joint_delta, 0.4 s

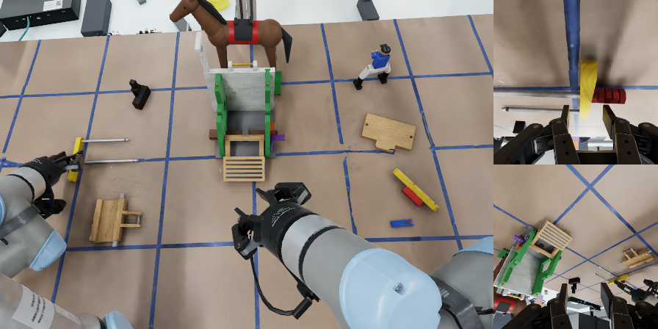R joints 120 -108 136 -160 -85 168, 332 -4 269, 53 41 -75, -67 74 -7, 43. L joints -52 -121 -139 28 63 208, 558 492 33, 71 -1 -71, 0 100 -1, 43. Camera 175 -20 791, 40 4 -91, -2 -100 -5

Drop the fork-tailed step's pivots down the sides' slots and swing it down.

R500500500500500500501 L533569458437460582501
